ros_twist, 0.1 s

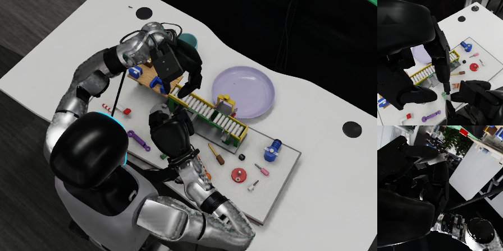R 255 23 256, 77 44 -47, -14 83 54, 9, tips -8 77 128, -6 95 126, -48 45 62. L 283 27 339, -48 7 -87, -42 85 30, 20, tips 6 -75 130, 7 -98 129, -40 -46 63. Camera -286 -384 1383, 42 27 -86, 55 -84 0

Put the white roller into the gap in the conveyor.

right_twist: {linear: {x: 0.000, y: 0.000, z: 0.000}, angular: {x: 0.00, y: 0.00, z: 0.00}}
right_gripper: {position: 0.000}
right_thumb: {thumb_x: 0.000, thumb_y: 0.000, thumb_z: 0.000}
right_index: {index_x: 0.000, index_y: 0.000, index_z: 0.000}
right_middle: {middle_x: 0.000, middle_y: 0.000, middle_z: 0.000}
left_twist: {linear: {x: -0.012, y: -0.042, z: -0.039}, angular: {x: 0.35, y: 0.22, z: -0.48}}
left_gripper: {position: 0.027}
left_thumb: {thumb_x: 0.000, thumb_y: 0.000, thumb_z: 0.000}
left_index: {index_x: -0.002, index_y: -0.010, index_z: 0.003}
left_middle: {middle_x: 0.000, middle_y: 0.000, middle_z: 0.000}
